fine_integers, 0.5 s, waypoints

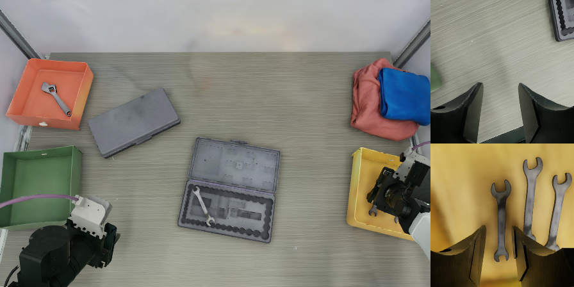R 316 -437 21, 48 -20 -86, -39 -92 0, 31. L 211 238 134, 68 -27 -68, -37 -93 0, 45. Camera 135 -7 863, 37 1 -93, 1 -100 0
31630,-43719,2084,28711,-5779,8028,3119,21072,23756,13355,27030,-5220,11739,4499

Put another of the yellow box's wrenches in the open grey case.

32137,-43718,1893,28797,-5664,7936,3076,21071,23755,13359,27017,-5216,11759,4442
